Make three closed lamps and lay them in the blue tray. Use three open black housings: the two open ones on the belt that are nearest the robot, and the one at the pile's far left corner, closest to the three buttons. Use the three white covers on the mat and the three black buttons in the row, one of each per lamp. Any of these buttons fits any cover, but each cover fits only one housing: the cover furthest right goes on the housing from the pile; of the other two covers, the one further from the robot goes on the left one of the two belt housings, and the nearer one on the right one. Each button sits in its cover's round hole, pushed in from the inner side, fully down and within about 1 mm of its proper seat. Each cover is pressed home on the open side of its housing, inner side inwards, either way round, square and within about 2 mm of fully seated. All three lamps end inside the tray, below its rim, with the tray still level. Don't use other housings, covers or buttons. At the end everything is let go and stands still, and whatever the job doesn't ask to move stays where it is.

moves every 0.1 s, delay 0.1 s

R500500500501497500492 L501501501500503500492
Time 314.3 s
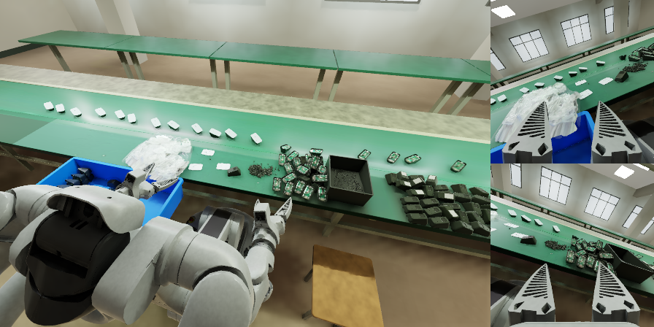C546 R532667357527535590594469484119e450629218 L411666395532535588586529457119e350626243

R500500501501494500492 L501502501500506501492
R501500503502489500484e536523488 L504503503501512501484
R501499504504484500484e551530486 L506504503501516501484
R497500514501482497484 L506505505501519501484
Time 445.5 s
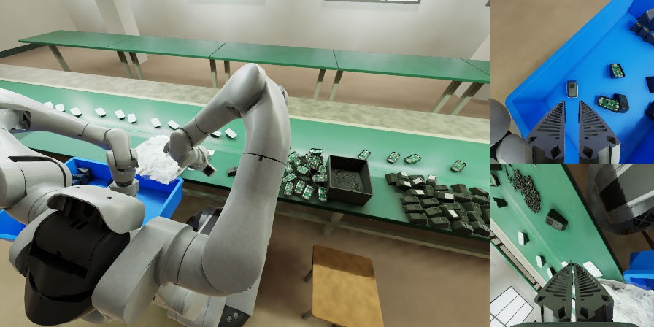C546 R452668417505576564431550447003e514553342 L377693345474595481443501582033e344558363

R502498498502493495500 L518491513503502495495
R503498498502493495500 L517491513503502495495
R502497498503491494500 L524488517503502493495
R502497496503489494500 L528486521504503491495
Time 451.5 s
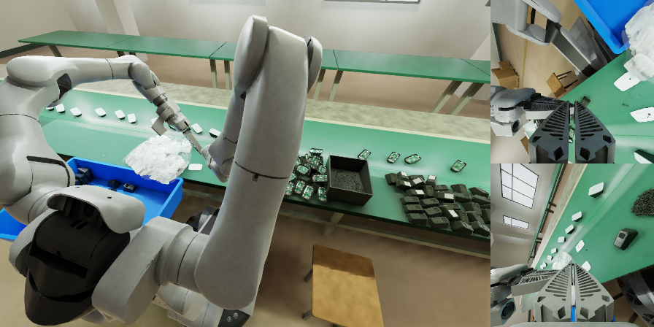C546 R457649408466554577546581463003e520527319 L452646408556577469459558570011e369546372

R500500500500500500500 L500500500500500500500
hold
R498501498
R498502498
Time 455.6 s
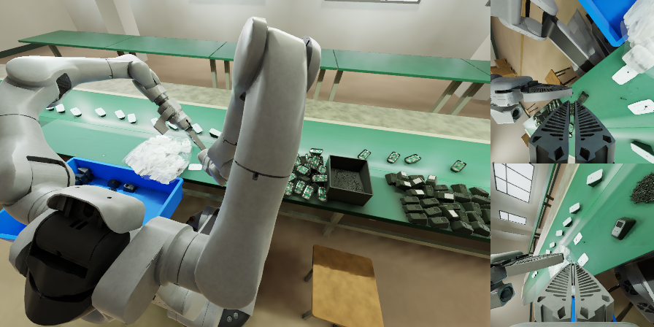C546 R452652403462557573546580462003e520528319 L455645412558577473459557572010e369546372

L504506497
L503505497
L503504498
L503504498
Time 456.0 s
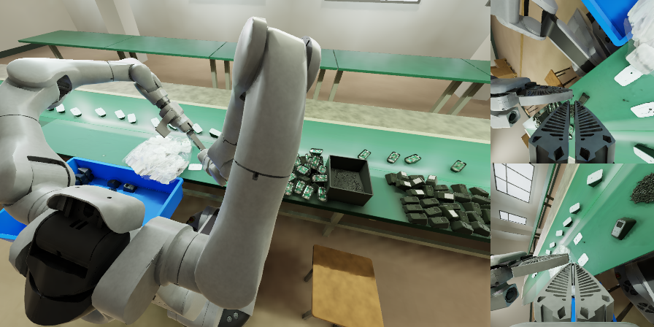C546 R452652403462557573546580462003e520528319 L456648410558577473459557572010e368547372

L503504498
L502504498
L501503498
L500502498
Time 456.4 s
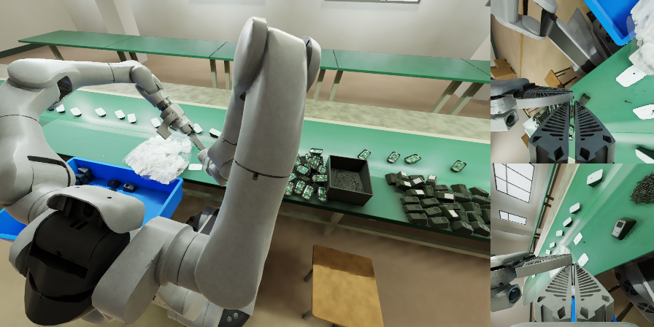C546 R452652403462557573546580462003e520528319 L457649409558576473459557572010e368547372

L499502498
L498501498
L498501499
L498501499
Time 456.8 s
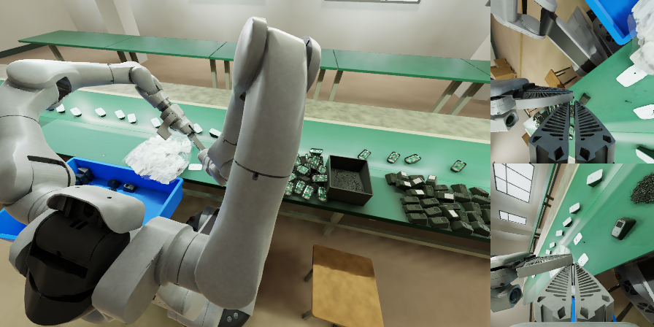C546 R452652403462557573546580462003e520528319 L457649409559576473459557572010e367548372

L498501499
L498501499
L499501499
L499501499
L498501499
L498501499
L498501499
L498501499
L499501499
L498501499
L498501499
L498501499
L498501499
L497500498
L497500498500500501495
L497501498500500501495
L497502499500500501496
L498501498
L498501498
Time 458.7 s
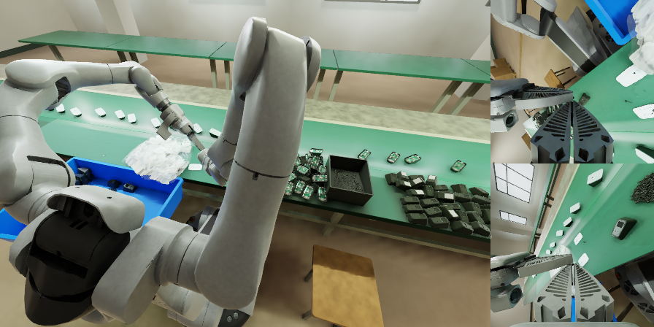C546 R452652403462556573545580462003e520528319 L457649409559576474459556572001e367548372

L498501498
L498501498499500500507
L498501499
L498501499
L498501498
R501501499499500500507 L498501498
R501501499499500500507 L498501498
R501501500500500499506 L498501499
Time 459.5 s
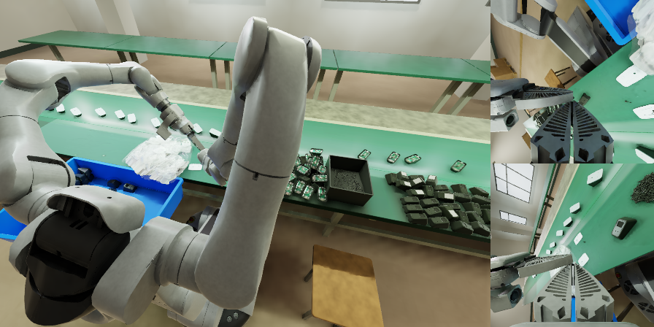C546 R452652403462557573545580461005e520528319 L457649409559576474459557572001e367548372

L498501499
L499501499
L499501499
R502497496 L499501499
R504494493 L498501499
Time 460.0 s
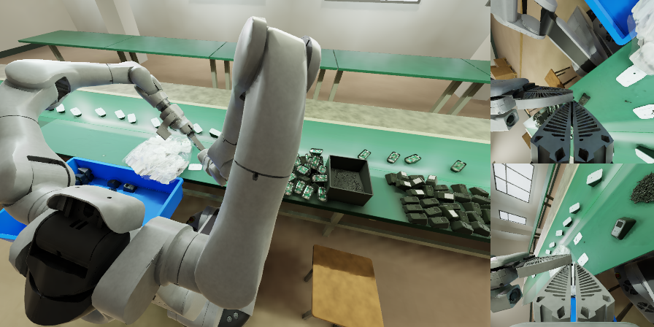C546 R452652403462557573546580462007e520527319 L457649409559576473459557572001e367548372

R509490490499502502500 L498502500
R514488489497504503500 L498502501
R518489498495508506500 L498503501
R516492504493511509500
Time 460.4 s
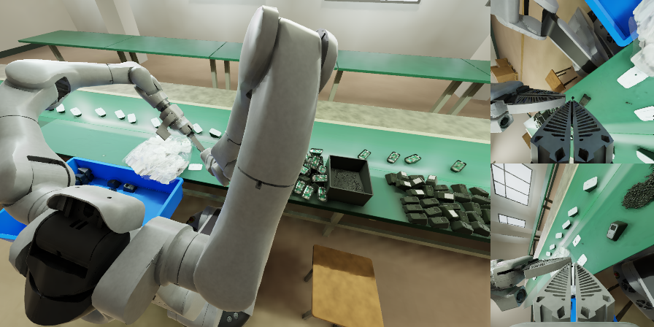C546 R457648400464558573542580458007e524525313 L457649408559576473459557571001e367548372

R518494510492514511500
R518494513491514511500
R518495514491514511500 L498503503502501502500
R518494514492514511500 L495507505503501503500e505495499
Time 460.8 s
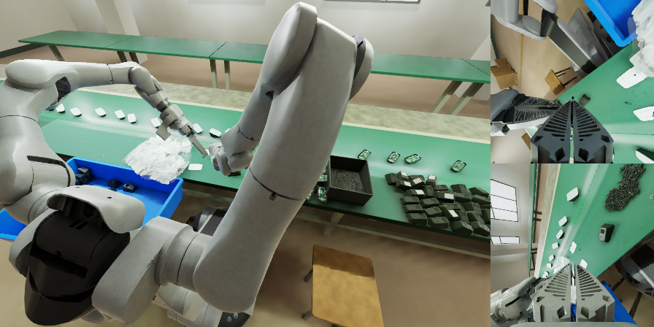C546 R465646405470562573522579442007e531525308 L456650409558577473459557572001e367547372

R518495514492515512500e521510492 L490515508506500506500
R518495514491515512500e521511493 L488519512508500509500
R515495513492513511500 L487521513509501510500
R514495513493512510500 L485525514509501511500
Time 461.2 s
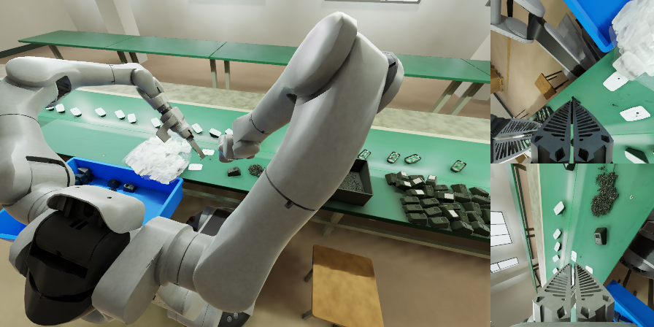C546 R474644411477566571496572431007e538528305 L451657413550584480454545576001e369546372

R508496509495508507500 L489518510507500508500
R507496509495508507500 L489518510507500508500
R509496510493510509500 L486522513509500510500
R508496509495508508500 L490518510507501508500
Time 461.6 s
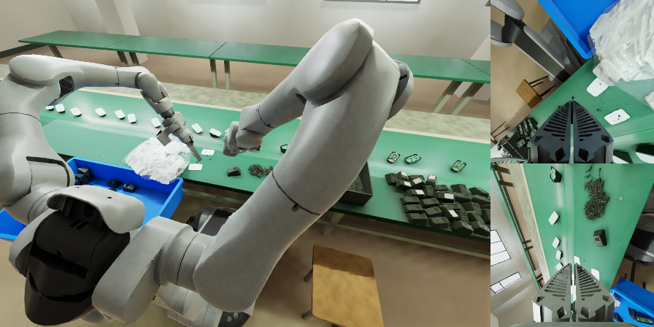C546 R480643416480570568478565427007e541530304 L444667418537593490448529581001e372545372

R508497509495509508500e508508501 L490518509507501508500
R510498508493512509500 L486524512509500510500e507504504
R507498507495509507500 L490519506506500508500
R504498506496509507500 L493516504505501507500
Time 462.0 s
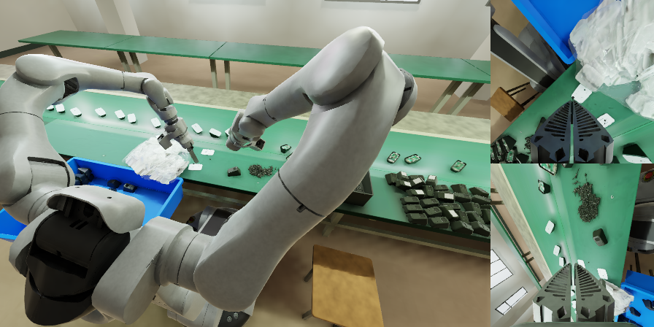C546 R485642420482573565460555427007e543533304 L438675423524597501446512583001e375545373

R503499505495512510500 L491517507506501508500
R504499505494514511500 L493515504505501507500
R504499504494515511500 L497510501503500504500
R504499505494515511500 L500505499
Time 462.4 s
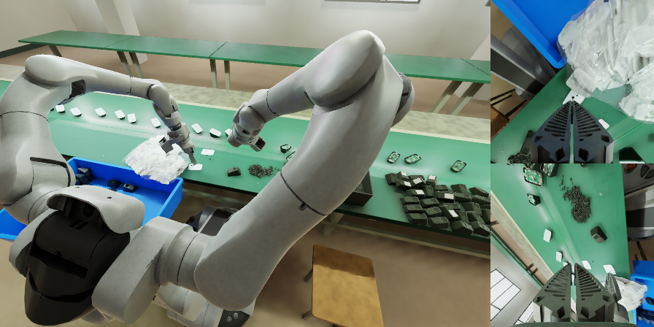C546 R488641422484576563443545431007e544534305 L435680425514599508446501584001e378546374

R504499506494515511500 L501502499
R504499506494515511500 L502500499
R504499506494515511500 L502500499
R504499506494515511500e504509507 L502500499
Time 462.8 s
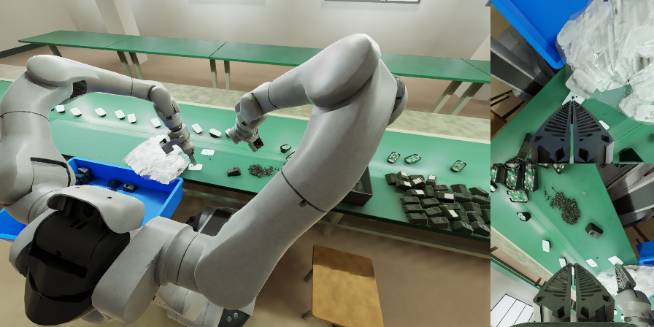C546 R491641425486579559421527445007e544536308 L435682425513599509446499584001e379546374

R504498506494515510500e504510507 L502500499
R505499505494515511500
R505500506495515511500
R505499506495515511500
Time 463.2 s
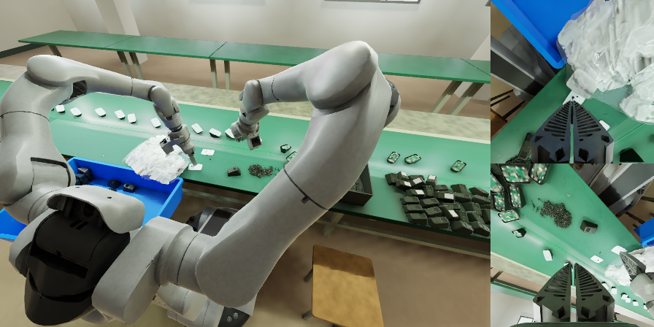C546 R495640427487582555408510463007e545539310 L435682425513599509446500584001e379546374

R505498506494515511500
R504498506495514510500
R503499506496511508500
R501499505496509507500
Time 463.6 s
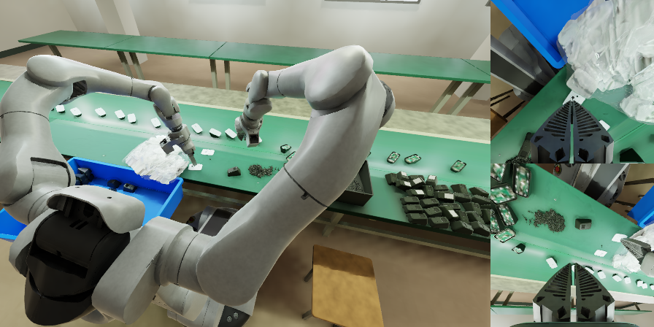C546 R498640429486585551402493483007e545540312 L435682425513599509446500584001e379546374

R501499504497509506500
R501499504497509506500
R502499505497509507500
R502500504498506505500
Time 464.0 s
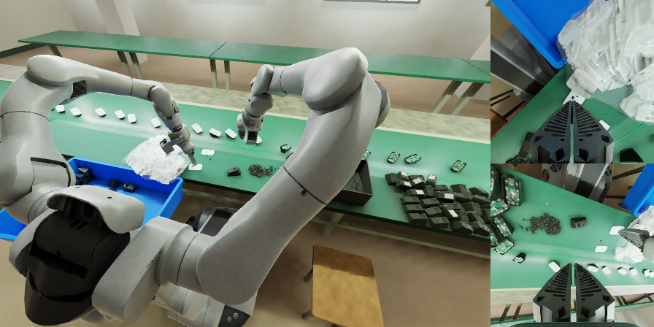C546 R500640430484586549401484497007e545542314 L435682425513599509446500584001e379546374

R501501502499502502500
hold
hold
hold
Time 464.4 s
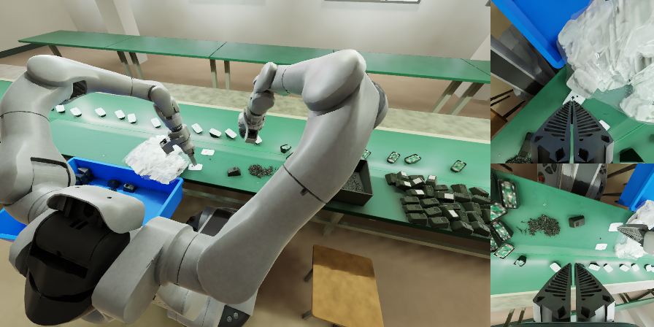C546 R501640431484586548402481501007e545543315 L435682425513599509446500584001e379546374

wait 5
R502500502497507504500 L499501502
R505500504495513509500 L499502503
R510500505494516510500 L499504506
R510501504493516510500 L498505509
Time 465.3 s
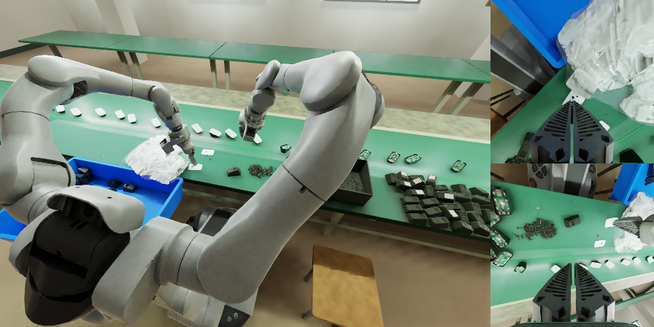C546 R501640432482587546405472514007e545544316 L435682426513599508446500584001e379547375

R510501505493515510500 L498505508
R509501504494515510500 L499505506
R509501504494516510500 L500503504
R510500505494516510500 L500502502
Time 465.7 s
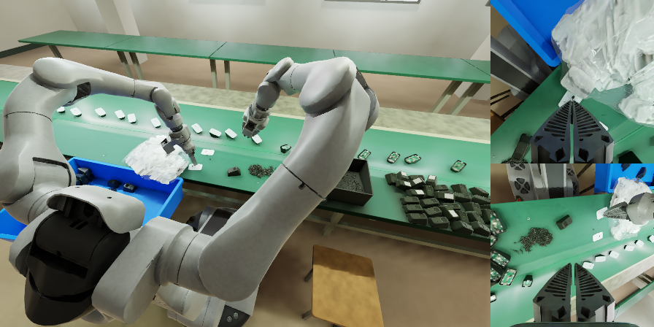C546 R504640434478588542416461537007e546547318 L435684428513599508446500584001e380548376

R511500506494516510500e507515504
R511501505494516510500e508516503
R508499506494516511500
R508499506494516511500
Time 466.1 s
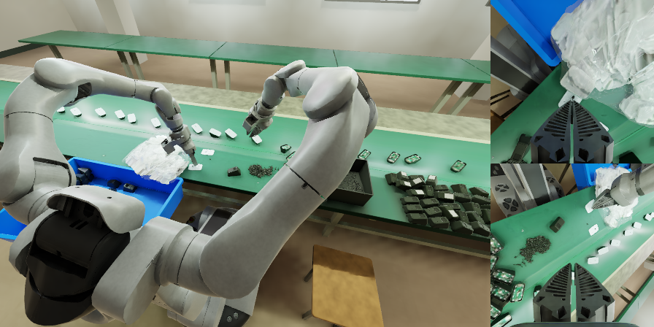C546 R508640435474588540433454558007e548551319 L435684428513599508446500584001e380549376

R508499507495516510500
R509500507496516510500
R510501507498517509500
R513503506499518509500
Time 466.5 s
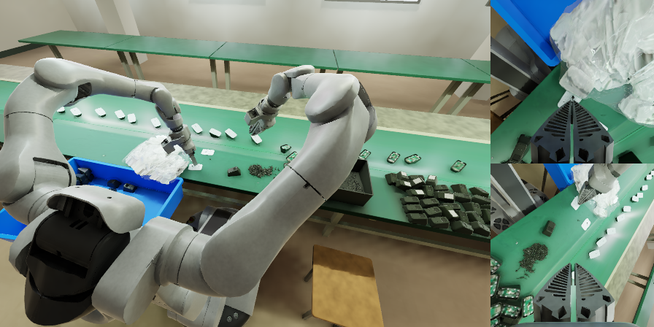C546 R511641437471587539452451573007e549554320 L435684428513599508446500584001e380549376

R513504504500518508500e511504487
R513504505501519508500
R511503506501519508500
R512503506501518508500
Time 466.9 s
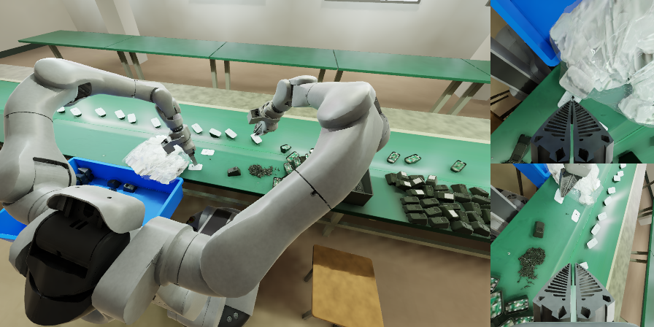C546 R516643439472583548482447583007e553556315 L435685428513599508446500584001e380549376

R513504505501518507500
R513505505501519507500
R512504504501517507500
R511504503501514506500e507508495
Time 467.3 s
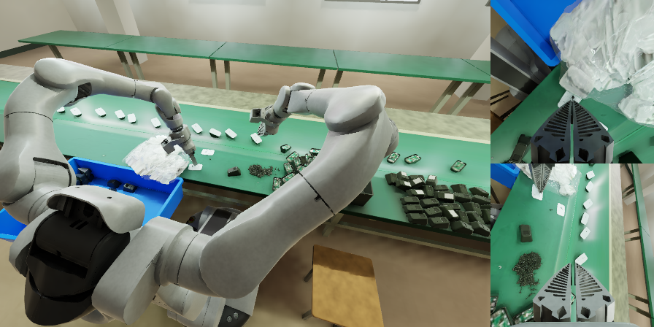C546 R521645442476580556510445583007e555556312 L435684428513599508446500584001e380549376

R509503503501512505500e506508496
R503502501500507503500
R502501501500505502500
R501499503501505503500
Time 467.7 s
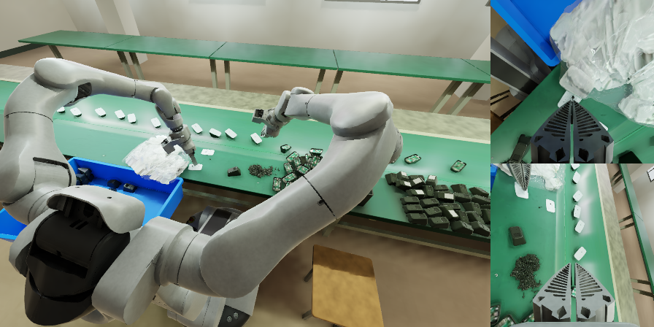C546 R525647442481578559525446580007e557558311 L435684428513599508446500584001e380549376

R502501502501506503500
R502501502500507503500
R501500502500507503500
R501500502501504502500
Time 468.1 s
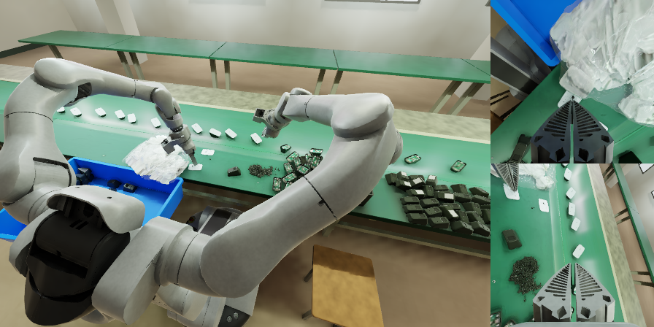C546 R527648443483577561535446577007e557558311 L435684428513599508446500584001e380549376

hold
R498499500
R497498500
R497498500
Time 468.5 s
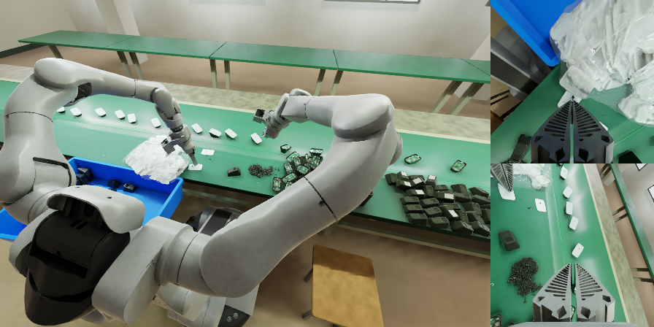C546 R527648443484577562537446576007e557559311 L435684428513599508446500584001e380549376

R498498501
R498498501
R498498501
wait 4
R505502502500508503500 L501501500
R510505505500516507500
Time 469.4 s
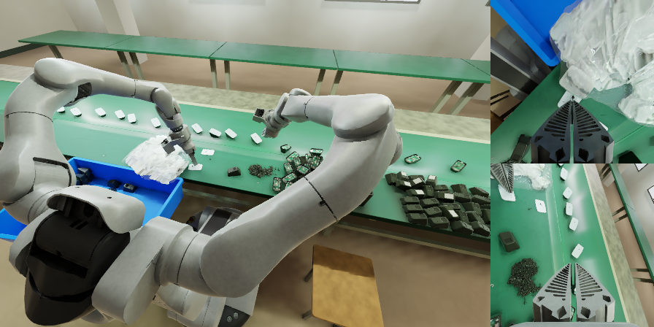C546 R527648444484576563539446575007e557559311 L435685428513599508446500584001e381549376

R513508505500518507500 L501501501
R514509504501518507500 L501501501
R513509504501518507500
R513510503500518507500 L501501500
